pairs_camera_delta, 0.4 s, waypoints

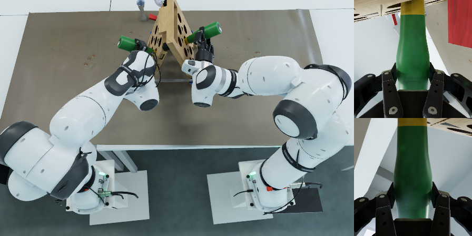R 122 -373 1163, 7 -93 35, -54 -33 -77, 55. L -182 -308 1144, -25 -77 59, -49 62 61, 55. Camera 1160, -2 -39 -92

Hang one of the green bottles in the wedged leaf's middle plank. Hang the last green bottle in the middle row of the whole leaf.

R: position x=+13 y=+9 z=+23 rotation rx=-0.1 ry=-12.9 rz=+5.5 grip=-40 | L: position x=-11 y=+9 z=+22 rotation rx=-0.2 ry=+13.3 rz=-5.6 grip=-40
